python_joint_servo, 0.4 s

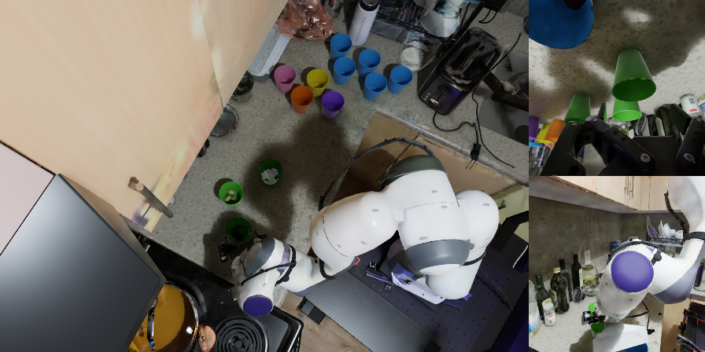R joints 20 18 24 -132 -68 131 135, 457 279 133, 48 -36 -80, 62 78 2, 87. Camera 285 389 1424, 17 -22 -96, -79 -61 0
arm.servo_j([0.345, 0.306, 0.413, -2.297, -1.191, 2.290, 2.355])
arm.gripper.move(0.087)

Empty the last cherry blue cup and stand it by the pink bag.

arm.servo_j([0.401, 0.169, 0.495, -2.477, -1.159, 2.266, 2.417])
arm.gripper.move(0.088)
